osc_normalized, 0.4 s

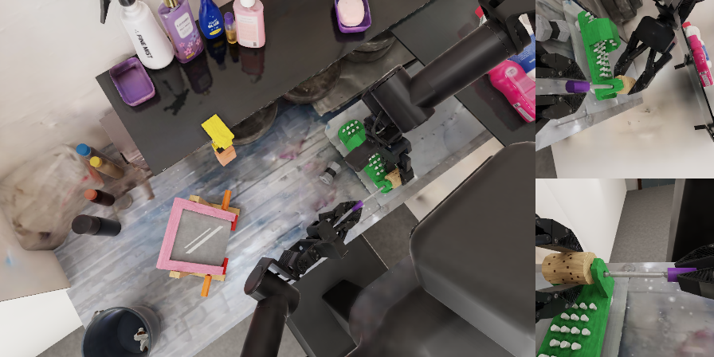R 141 -274 79, -58 -13 -80, 81 0 -59, 44. L 141 -116 66, 8 -95 -30, -97 0 -26, 18. Camera 188 155 950, 18 -12 -98, -56 -83 0

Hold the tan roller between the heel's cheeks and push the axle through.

[-0.002, 0.003, -0.024, 0.000, 0.000, 0.000, 1.00, 0.000, 0.000, 0.000, 0.000, 0.000, 0.000, 1.00]
